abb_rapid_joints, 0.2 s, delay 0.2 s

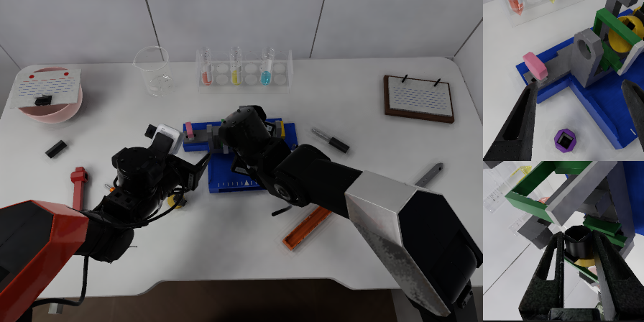R joints 45 125 -93 9 -21 141, 429 11 105, 73 22 -65, -68 35 -64, 21. L joints -28 111 -37 -55 0 0, 398 112 105, 82 -45 -36, -48 -88 0, 67. Camera 68 17 696, 46 -1 -89, -1 -100 0
T_ROB_R: MoveAbsJ [44.7,124.9,-93.4,9.0,-20.7,141.3], vmax, fine, tool0;
T_ROB_R: g_MoveTo 21.0;
T_ROB_L: MoveAbsJ [-27.8,110.6,-36.7,-54.9,0.1,0.3], vmax, fine, tool0;
T_ROB_L: g_MoveTo 66.9;

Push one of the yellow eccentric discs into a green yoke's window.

T_ROB_R: MoveAbsJ [45.2,127.9,-102.1,17.6,-23.2,129.7], vmax, fine, tool0;
T_ROB_R: g_MoveTo 9.3;
T_ROB_L: g_MoveTo 66.7;
